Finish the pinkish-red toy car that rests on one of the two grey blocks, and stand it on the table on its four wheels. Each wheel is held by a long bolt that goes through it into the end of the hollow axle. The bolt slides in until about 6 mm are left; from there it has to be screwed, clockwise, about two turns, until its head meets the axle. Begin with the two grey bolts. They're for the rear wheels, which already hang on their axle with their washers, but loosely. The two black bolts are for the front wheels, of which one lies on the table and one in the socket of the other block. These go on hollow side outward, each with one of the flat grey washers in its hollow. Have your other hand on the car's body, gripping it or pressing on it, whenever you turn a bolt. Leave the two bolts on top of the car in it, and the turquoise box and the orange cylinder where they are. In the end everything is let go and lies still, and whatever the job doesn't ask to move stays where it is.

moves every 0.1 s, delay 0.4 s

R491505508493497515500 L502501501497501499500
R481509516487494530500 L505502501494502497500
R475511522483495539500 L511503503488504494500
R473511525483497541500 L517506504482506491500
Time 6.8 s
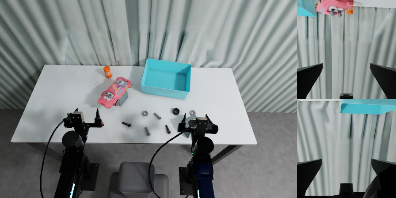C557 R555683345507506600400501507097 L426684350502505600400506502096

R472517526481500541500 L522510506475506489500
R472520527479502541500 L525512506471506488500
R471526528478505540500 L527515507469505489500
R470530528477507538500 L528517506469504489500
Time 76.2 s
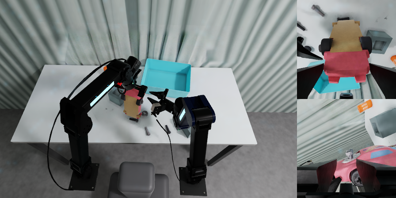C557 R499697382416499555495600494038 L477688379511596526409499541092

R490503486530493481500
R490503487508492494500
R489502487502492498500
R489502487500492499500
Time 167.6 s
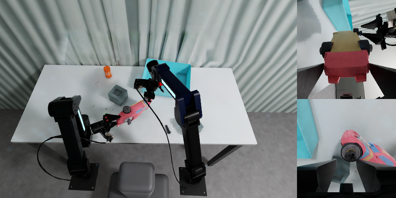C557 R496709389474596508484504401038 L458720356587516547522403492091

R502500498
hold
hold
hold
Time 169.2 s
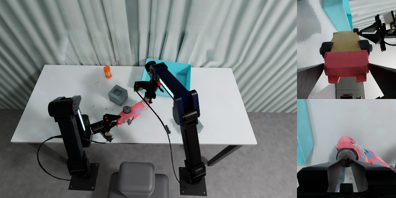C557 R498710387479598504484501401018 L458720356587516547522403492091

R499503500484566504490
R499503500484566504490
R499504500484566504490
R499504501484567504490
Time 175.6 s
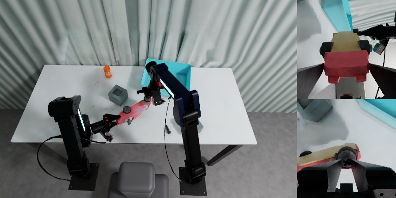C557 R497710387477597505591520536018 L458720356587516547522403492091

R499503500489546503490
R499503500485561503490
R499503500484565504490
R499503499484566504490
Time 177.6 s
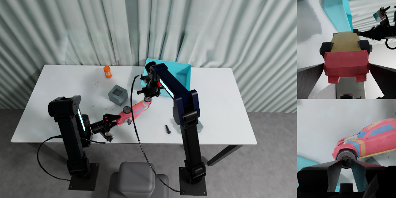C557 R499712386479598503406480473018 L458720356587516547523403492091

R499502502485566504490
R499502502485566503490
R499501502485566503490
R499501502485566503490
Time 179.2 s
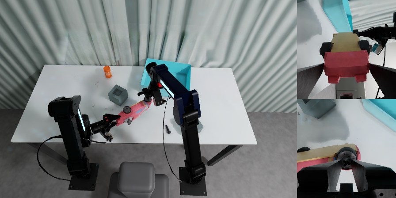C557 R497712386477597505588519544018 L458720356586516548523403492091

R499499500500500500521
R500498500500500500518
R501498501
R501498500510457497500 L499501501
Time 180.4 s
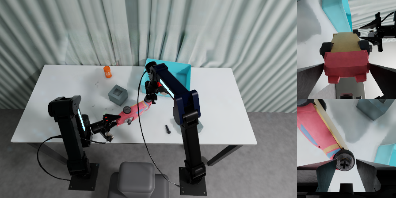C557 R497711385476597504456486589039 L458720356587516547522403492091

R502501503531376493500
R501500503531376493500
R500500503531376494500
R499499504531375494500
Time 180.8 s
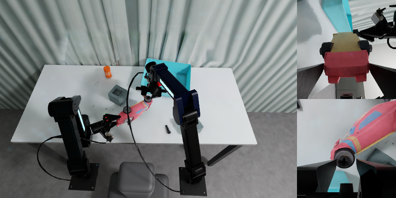C557 R498711386477597502405479476039 L458720356587516547522403492091

R499498504531375494500
R499497503531376494500
R499498502530376494500
R500498501519419496500
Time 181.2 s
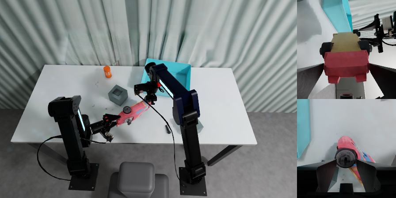C557 R498712386479598503521508403039 L458720356587516547522403492091

R500499501509462498500
R501499500502490500500
hold
hold
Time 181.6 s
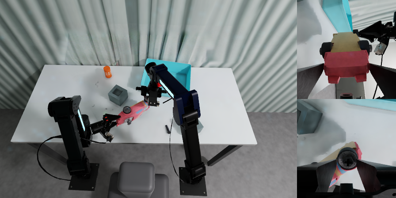C557 R497712386478597505597521515039 L458720356587516547522403492091

hold
hold
hold
hold
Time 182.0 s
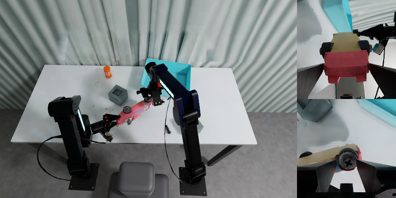C557 R497711386477597505592520535039 L458720356587516547522403492091

hold
R502501499
R503501498
R502500499
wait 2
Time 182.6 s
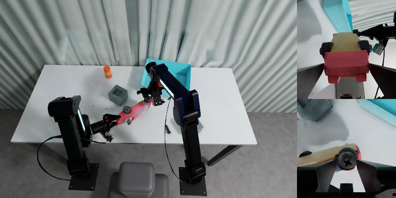C557 R497711386477597504591520535039 L458720356587516547522403492091

hold
R499500501501500501461
R500500500501500501461
R500500500501500500475
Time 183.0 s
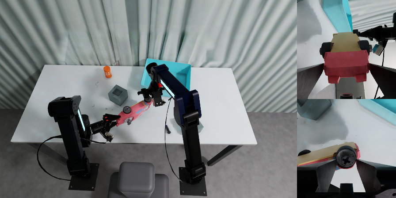C557 R498712385477597504592520535039 L458720356587516547522403492091

R500499500500500500482
R500500500500500500482
R500500500500500500482
hold
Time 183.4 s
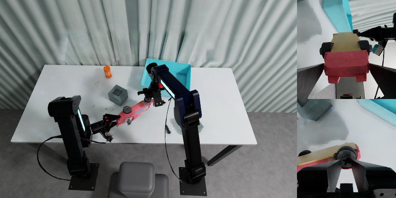C557 R498712386477597505591520535019 L458720356587516547522403492091

hold
R500501500495522501490
R500501500489543502490
R500500500486557503490
R500500500485561503490
R500501500485562503490
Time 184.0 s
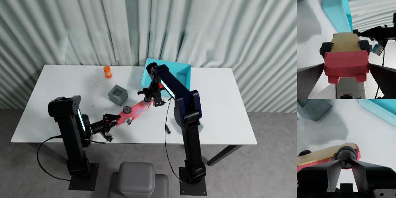C557 R498712386477597505592521532019 L458720356587516547523403492091

R500501501485562504490
R499501501485562504490
R499501501485563504490
R499501501485563504490
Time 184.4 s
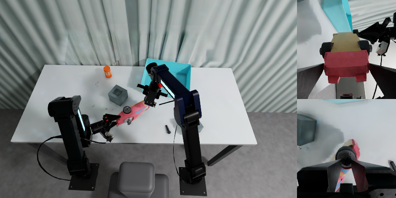C557 R498711386477597505588523458019 L458720356587516547522403492091

R499501502485562503490
R499500502485562503490
R500501502486562503490
R500501501486562504490
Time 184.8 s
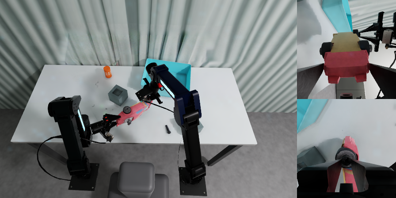C557 R498712386477597505541514410019 L458720356587516547522403492091

R500501501486563504490
R500499502485563504490
R500499502485562504490
R500499502491541502490
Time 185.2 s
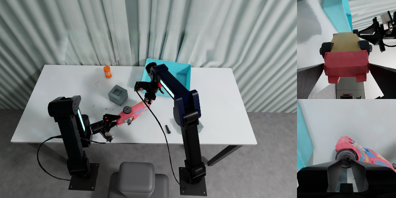C557 R499712386478597504468496405019 L458720356587516547522403492091

R499500502496519501490
R499501502499506500490
R500500502
hold
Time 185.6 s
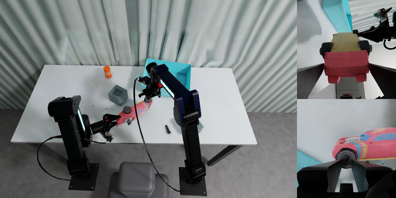C557 R499712386478597503414482452019 L458720356587516547522403492091

hold
R500501501496520501506
R500501501491540502500
R500500501488553503500
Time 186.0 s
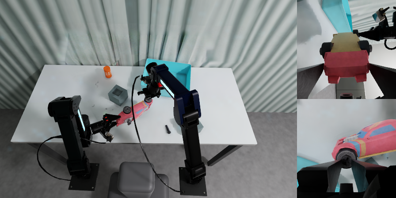C557 R499712386478597503410481462019 L458720356587516547522403492091

R500500501487556503500
R500500501486557503500
R499499501486558504500
R499499501491539503506
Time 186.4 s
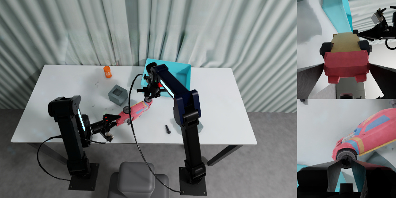C557 R499712386478597503403478491019 L458720356587516547522403492091

R499499501496520502500
R499499501499507502500
hold
R499498501
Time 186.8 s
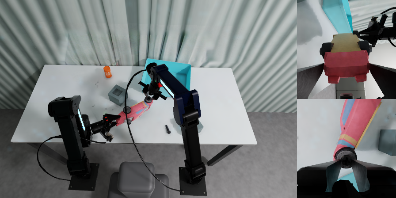C557 R500713385478598503418480554021 L458720356587516547523403492091

R499498501
R499498501
R499498501
hold
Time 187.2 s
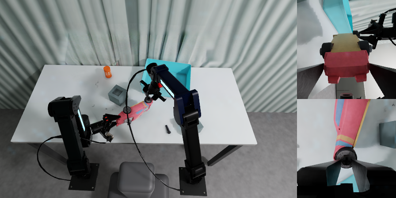C557 R500713385478597503425481563021 L458720356586516548523403492091

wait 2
R501493500501499500533
R503487500501499500533
R514487502501500498523
R524493504499500496505
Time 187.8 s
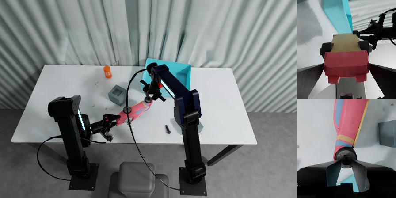C557 R500713385477597503426481564021 L458720356586516548523403492091

R537505507499500494500 L499498501499499499490
R544514509500500492500 L498496501497499498490
R552527509499500491500 L494489503493497496490
R556533511500500491500 L491485505490495495490
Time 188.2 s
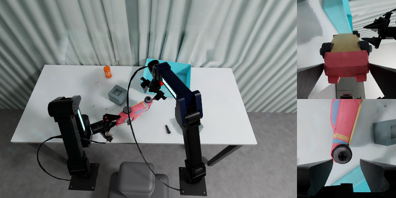C557 R500708386474597505427477564053 L458720356586516548523403492091

R559536508499499491500 L489483505486494494490
R559535506500499491500 L488483505483494494490
R558534501499499491500 L488484504482494494490
R558534499499499491500 L489485504482494495490
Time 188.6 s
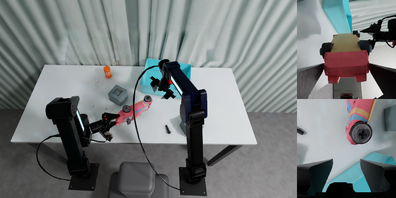C557 R516712390479598505427481566053 L457717356586516548520402497091

R559534494498498491500 L491486503482494496490
R559533491498498492500 L491486504483494496490
R558533487497498492500 L489487505482492497490
R557533484496499492500 L489486506482492498490
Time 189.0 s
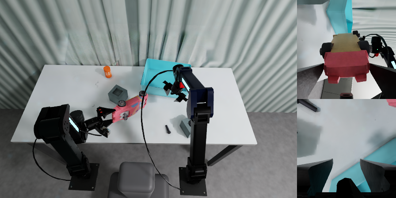C557 R536723392486599505427486567053 L453710358583519552512402516091

R556533480496499492500 L489484506481492498490
R555532476495498493500 L489483505480491498490
R536520484496498494500 L489481505479490499490
R516510492497497496500 L490480505478489500490
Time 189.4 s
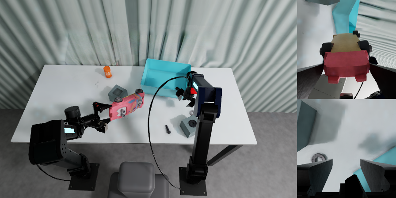C557 R557735390492600504427492568053 L450704359581525554506407535091

R502504497499497497500 L490478505476488501490
R501503497498498498500 L490478504474487502490
R502503496498499498500 L490476504473485502490
R503502496 L490475503473484502490
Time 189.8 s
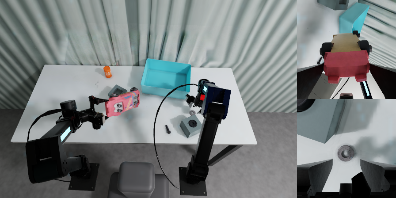C557 R573743384497600501428498569053 L446698361575537555499418557091

R502503495 L490474504472481501490
R502502497 L490475504472478500490
R501502498 L490479504472473497490
L490481504472470494490
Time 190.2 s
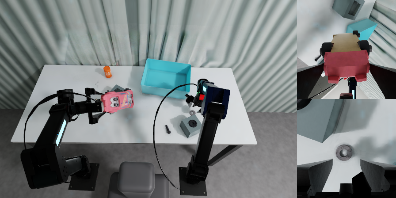C557 R573743385498600501427498568053 L442689363564556552490439578091

L494488502482479495490
L497494500492490498490
L499496500499497500490
L499495502
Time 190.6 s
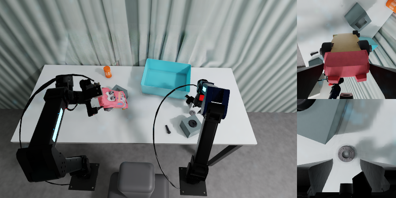C557 R573744384500600500426500568053 L438680365550574545461472588091

L499495503
L499494503
L499495502
L499496501
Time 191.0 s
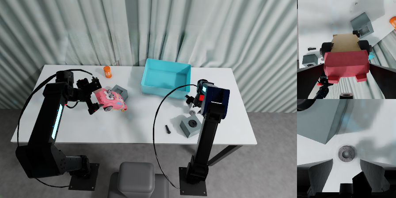C557 R573744384500600500426500568053 L438680364548576543453481586091

L499498501
hold
hold
hold
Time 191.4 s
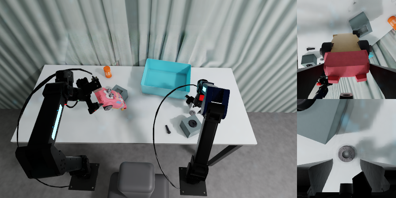C557 R573744384500600500426500568053 L438679365548576545453479586091

L498497502491487494490
L497494504482473489490
L499497503479465482490
L502502501479464478490
L505509500482467475490
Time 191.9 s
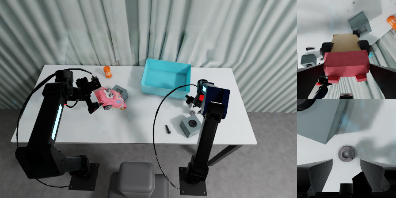C557 R573744384500600500426500568053 L438678365547576545451480585091

L507511501486470473490
L509516501491476471490
L510518502495480471490
L510521503499486472490
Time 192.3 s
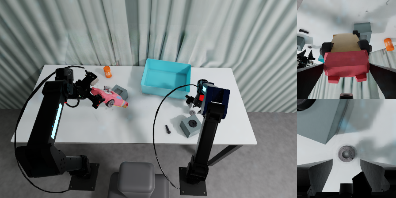C557 R573744384500600500426500568053 L437678366545576546418515555091

L509520503502490474490
L508518503503494476490
L508516503504496478490
L507513503505498479490
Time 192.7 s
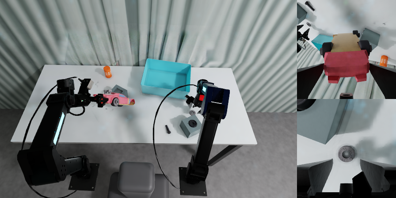C557 R573744384500600500426500568053 L440686365553567552416544530091

L507512502505498481490
L506508502505499483490
L505507502505500484490
L504506501504501486490
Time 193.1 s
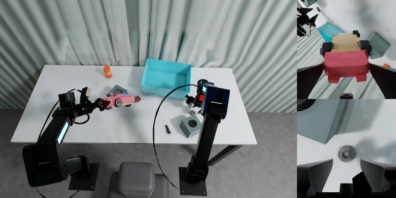C557 R573744384500600500426500568053 L442696365564550559429567522091

L504505500504501487490
L505505500504500488490
L505506499503500489490
L505508499501500490490
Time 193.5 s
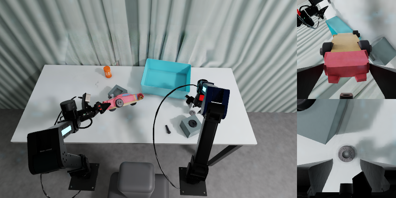C557 R573744384500600500426500568053 L444702365570534562443579521091

L505511499499501490490
L506516498496501490490
L507519498495500490490
L508519497494500491490
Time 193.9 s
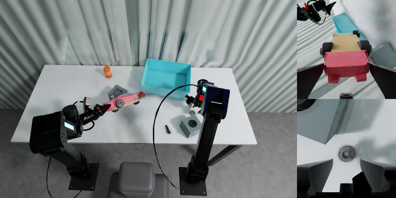C557 R573744384500600500426500568053 L445706365574523564455587521091

L507518498494500492490
L505512498496500495490
L504508498497500496490
L502503498
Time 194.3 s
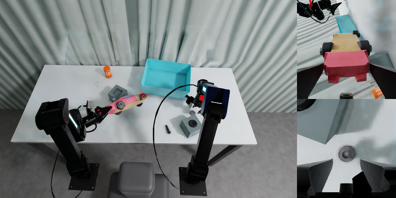C557 R573744384500600500426500568053 L447715365576517562468594513091

L501501497
L501499497
L501500497
L501500497
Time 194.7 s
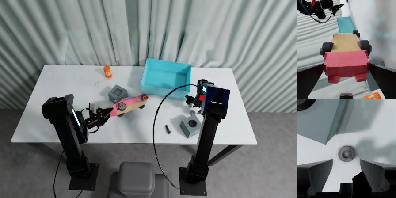C557 R573744384500600500426500568053 L448718366578515561474596509091

L501500497
hold
hold
hold
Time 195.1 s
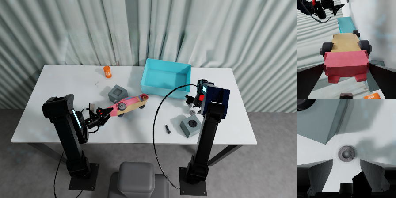C557 R573744384500600500426500568053 L448718366578515561474596509091

hold
hold
hold
hold
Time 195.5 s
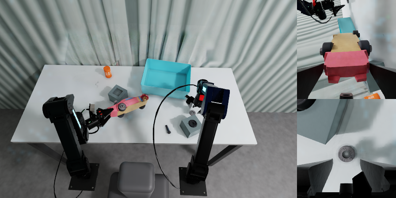C557 R573744384500600500426500568053 L449718365578515561475596509091

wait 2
R499506500
R499511499
R499512499
R499509500
R499505501
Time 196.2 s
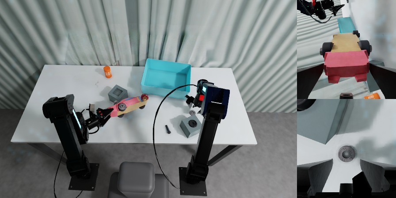C557 R573744384500600500426500568053 L449718365578515561474596509091

R499505501
R499507501
R499508501
R499508500
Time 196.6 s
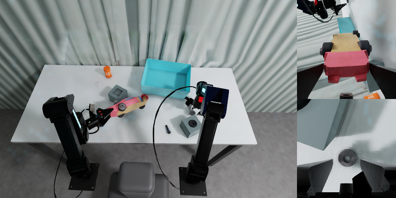C557 R573748383500600499426500568053 L449718365578515561474596509091

R499505501
R500502501
hold
hold
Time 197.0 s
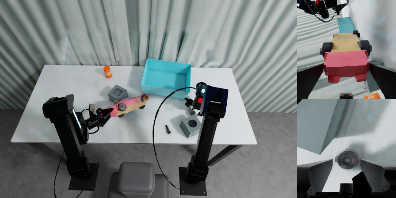C557 R573751383500600499426500567053 L449718365578515561474596509091

R499500501500500500460
R499500501500500500460
R499500501500500500460
R499500500500500501464
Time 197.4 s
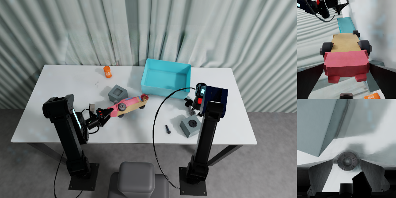C557 R573751383500600499426500567053 L449718365578515561474596509091

R499500500500500501464
R499501500500500500464
R499482498
R498464496
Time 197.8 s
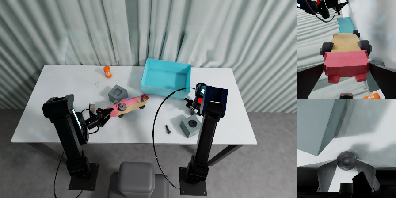C557 R573751383500600499426500567037 L449718365578515561474596509091

R497447492
R496443488
R494444480
R492445475
R491457470
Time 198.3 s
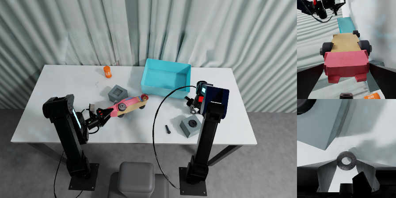C557 R572743382500600500426500567037 L449718365578515561474596509091

R490468467
R490488465
R491499469
R493505476
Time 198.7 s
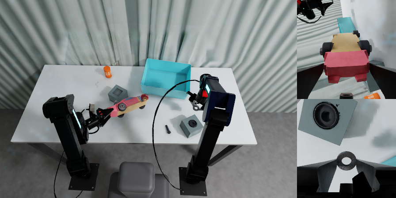C557 R570723376500600501426499567037 L449718365578515561474596509091

R496507485
R497508490
R498508493
R499506495
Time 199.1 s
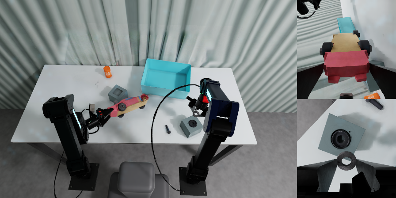C557 R567719363499600498426501567037 L449718365578515561474596509091

R499504497
R499503497
R499503497
R499503497
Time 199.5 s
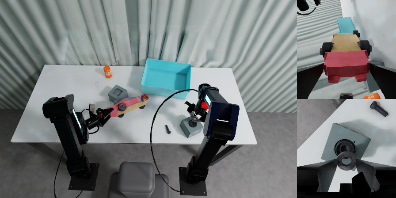C557 R566723358499600498426501567037 L449718365578515561474596509091

R499503497
hold
hold
R500497501
